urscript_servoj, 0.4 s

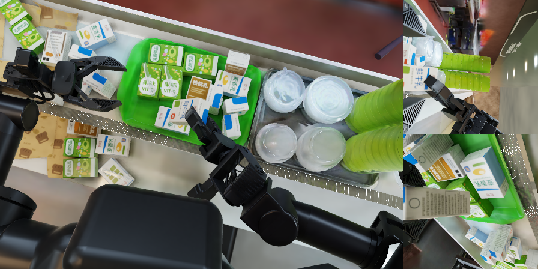R joints -30 -58 83 -139 83 21 42, 319 8 296, 60 57 -56, 1 69 72, 38. L joints 14 35 9 -99 37 -4 -83, 331 191 358, 16 -99 1, -99 -16 6, 81. Camera 165 -42 1144, 12 3 -99, 25 -97 0
servoj([-0.5194, -1.0062, 1.4420, -2.4305, 1.4492, 0.3607, 0.7288]) # right
rq_move(161) # right
servoj([0.2436, 0.6092, 0.1518, -1.7224, 0.6517, -0.0694, -1.4489]) # left
rq_move(55) # left

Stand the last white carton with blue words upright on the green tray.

servoj([-0.5770, -0.9047, 1.4577, -2.4728, 1.6364, 0.1007, 1.2423]) # right
rq_move(189) # right
servoj([0.2842, 0.6454, 0.2479, -1.6866, 0.6923, -0.0631, -1.5322]) # left
